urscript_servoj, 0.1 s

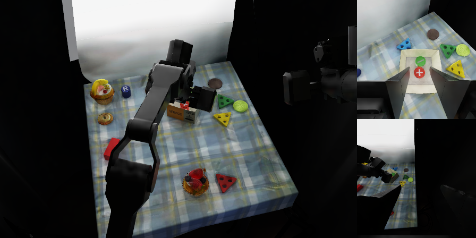R joints 0 71 75 -44 0 -1, 355 -254 283, 77 0 -64, 0 -100 1, 86. L joints -26 144 130 -42 4 5, 550 -27 61, 46 -30 -84, -53 -85 1, 41. Camera -97 132 814, 60 -13 -79, -21 -98 1
servoj([-0.0081, 1.2310, 1.3107, -0.7763, -0.0057, -0.0153]) # right
rq_move(0) # right
servoj([-0.4497, 2.5168, 2.2621, -0.7400, 0.0661, 0.0872]) # left
rq_move(132) # left

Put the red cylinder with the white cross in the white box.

servoj([-0.4503, 2.4030, 2.2453, -0.7910, 0.0640, 0.0880]) # left
rq_move(124) # left
